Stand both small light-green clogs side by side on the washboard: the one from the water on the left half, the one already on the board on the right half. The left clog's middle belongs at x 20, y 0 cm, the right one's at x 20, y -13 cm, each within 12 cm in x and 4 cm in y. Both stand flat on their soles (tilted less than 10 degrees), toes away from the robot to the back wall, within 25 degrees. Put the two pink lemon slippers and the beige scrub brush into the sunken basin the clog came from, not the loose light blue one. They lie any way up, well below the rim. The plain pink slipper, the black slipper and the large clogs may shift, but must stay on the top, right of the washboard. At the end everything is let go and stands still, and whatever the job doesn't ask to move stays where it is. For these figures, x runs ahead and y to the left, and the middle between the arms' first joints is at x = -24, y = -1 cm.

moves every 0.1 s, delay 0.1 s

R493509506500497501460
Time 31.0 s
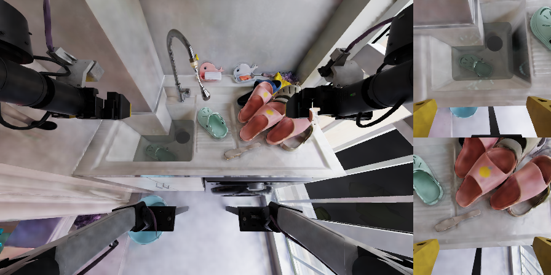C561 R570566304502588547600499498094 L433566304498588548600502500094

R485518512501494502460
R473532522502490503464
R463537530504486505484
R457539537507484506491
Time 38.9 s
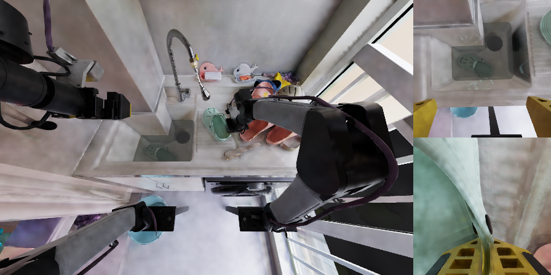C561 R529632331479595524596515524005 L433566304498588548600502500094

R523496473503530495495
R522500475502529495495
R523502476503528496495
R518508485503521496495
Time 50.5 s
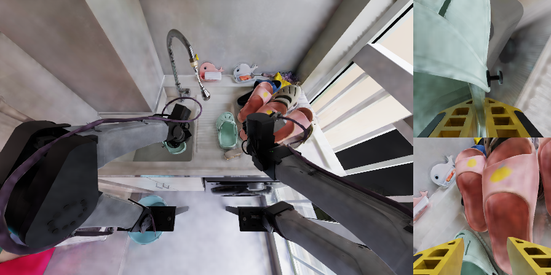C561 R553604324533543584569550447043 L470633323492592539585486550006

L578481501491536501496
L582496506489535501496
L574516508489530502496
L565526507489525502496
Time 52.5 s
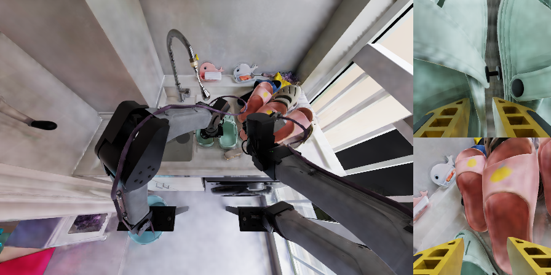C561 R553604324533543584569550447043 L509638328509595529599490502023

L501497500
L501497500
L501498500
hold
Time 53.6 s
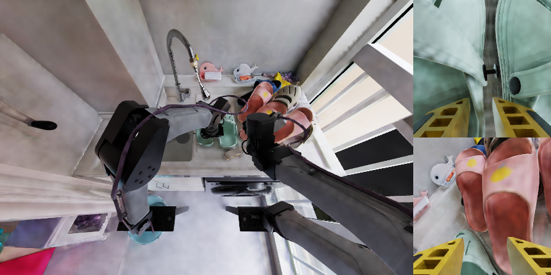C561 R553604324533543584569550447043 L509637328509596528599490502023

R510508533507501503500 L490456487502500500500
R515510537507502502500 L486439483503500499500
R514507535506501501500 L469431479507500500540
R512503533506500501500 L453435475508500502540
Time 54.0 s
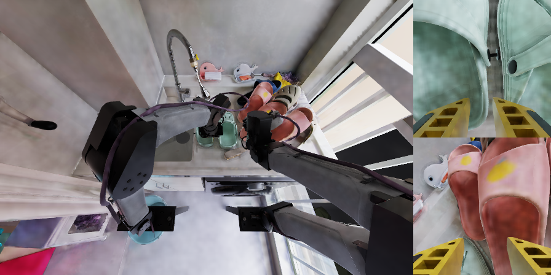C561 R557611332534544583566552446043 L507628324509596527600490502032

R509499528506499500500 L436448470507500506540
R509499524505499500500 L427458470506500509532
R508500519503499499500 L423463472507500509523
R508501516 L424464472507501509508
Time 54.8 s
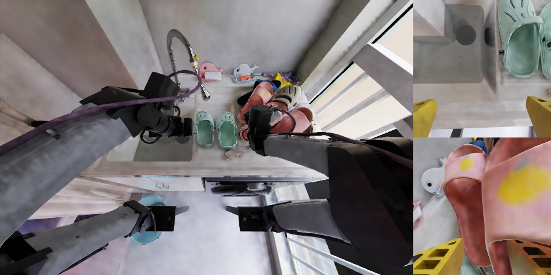C561 R560614343533542585565555447043 L467598310502590543600496503093

R504499503 L428480471502506505500
R505499502 L431482472501507503500
R505499502501501499460 L433483474501509502500
R504500502500501499460 L436482476502510501500
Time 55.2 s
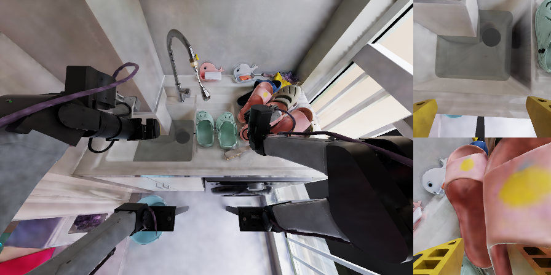C561 R560613343533541585565555448033 L440591303495589546600500509093

R502500501500501499477 L442477481504512500500
R501498501 L448475484506514500500
R501497501 L463481490505514500500
R501497501 L476487493505514499500
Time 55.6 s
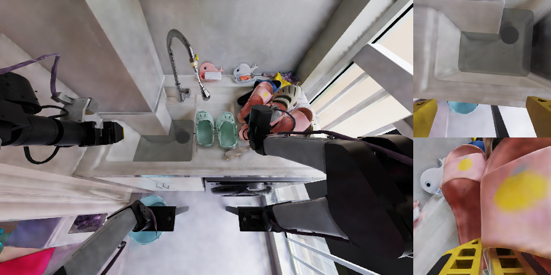C561 R561614344534541585566554447004 L415585296494589546599501511093

R501497501 L494491497504512499500
R501497501 L503492500504510499500
R498484497 L507493501504507500500
R495471493 L505494502504504499500
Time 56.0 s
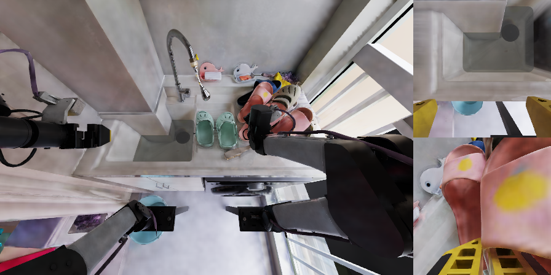C561 R561614344534542584566554447004 L411583294498588547600501502093

R490451486 L504494502504503499500
R487434481 L504494502504502499500
R488439482 L502495502504502500500
R493450484502502500497 L501496501
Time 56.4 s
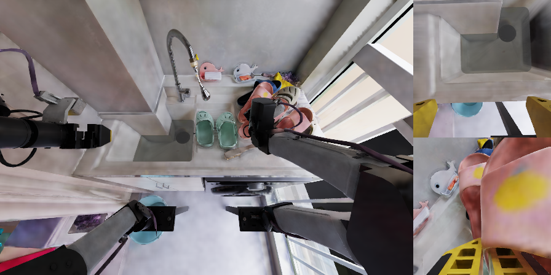C561 R557602341532541585566554449004 L412583295500588548600500500094

R499476486499503499497 L500496500
R501496488496503499497 L500497500
R500504490496502500497 L500498500
R500501493
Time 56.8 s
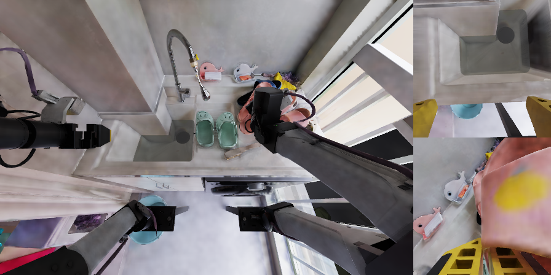C561 R556592339534540585566554448004 L412582295501587549600499499094

R499498495
R499496495
R499495496
R499494497
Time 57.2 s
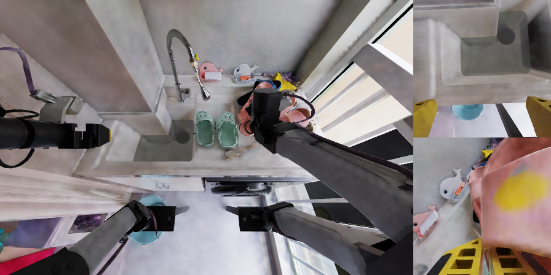C561 R556594338535542584566553447004 L412582295500586550600500499094

R500495498
R500498499
L500502499
L500502499
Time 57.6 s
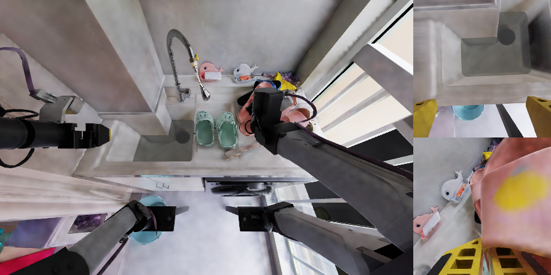C561 R556592338535541584565554447004 L412582295500586551600501499094

L500502499
R487501494499495500497 L500502499
R474501489497491500497 L500502499
R453502478494484500497
R440505471491479500497
R432510466489477500497
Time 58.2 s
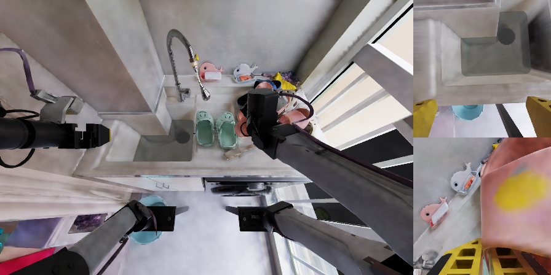C561 R546590334526541587570554454004 L412582295500586550600500499094

R430513464487475499497
R429514465486475499497
R428510466486475499497
R427507467487475499497
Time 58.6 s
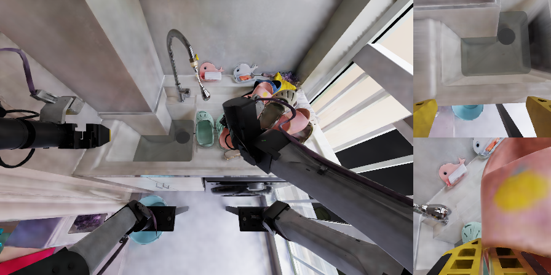C561 R523591324502549587581550469004 L412582295500586550600500499094

R427510468486475498497
R426517471485475496497
R425522472484475494497
R424525481485477493497
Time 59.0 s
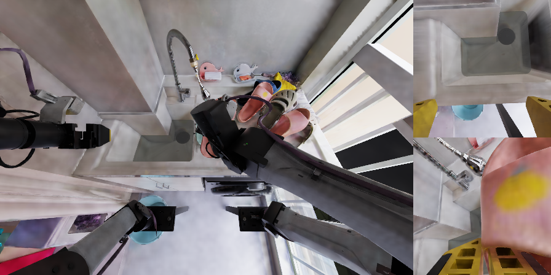C561 R498589314480557580587548488004 L412582295500586550600500499094

R422526489485478493497
R425531505486481493497
R428535515486484493497
R435543525487487492497
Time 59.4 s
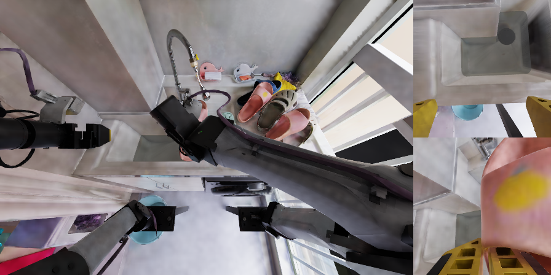C561 R473593314468566568590544500004 L412582295500586550600500499094

R439547530487489492497
R450558532488491492497
R459567533489492492497
R475579532490494493497
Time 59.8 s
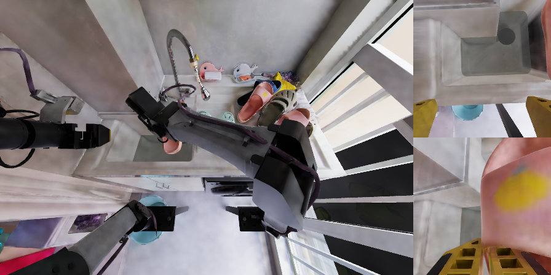C561 R451604325465573559591540505004 L412582295500586550600500499094

R484586532492495494497
R493590528494496496497
R494588528496496498497
R494586525498496501497
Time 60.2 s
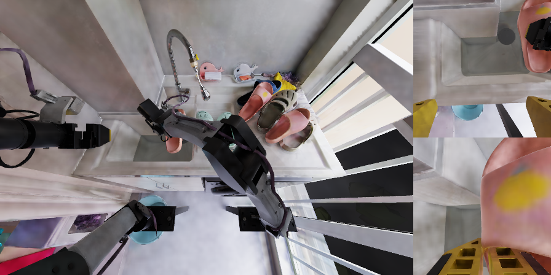C561 R447628334469579553594534504004 L412582295500586550600500499094

R494586524499497502497
R494587521500497502497
R496589517500497502497
R496587513500497502497
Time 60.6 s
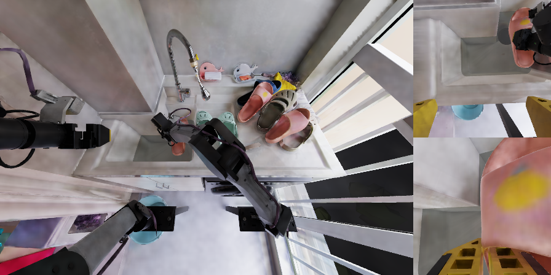C561 R446654340470580552594533504004 L412582295500586550600500499094

R497585510500497503497
R498572508500497503497
R499561506500497503497
R501543504500498502497
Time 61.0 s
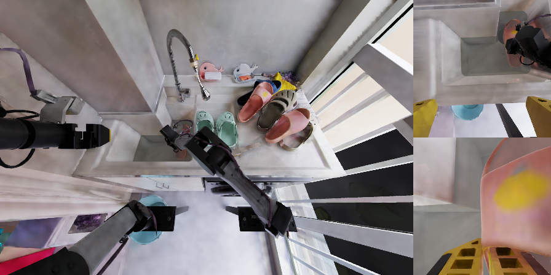C561 R446678342469580551594534504004 L412582295500586550600500499094

R501530505
R502521503
R503519502
R505520500
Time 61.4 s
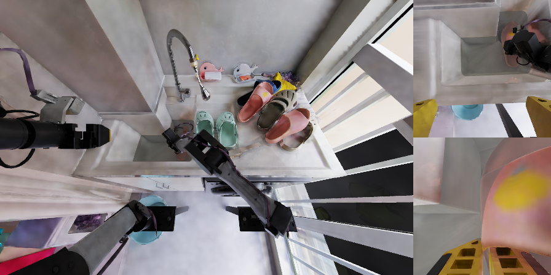C561 R444682343467578553593536505004 L412582295500586550600500499094

R507523498498498499497
R509524497497498498539
R509524497497498498539
R510524497497498498526
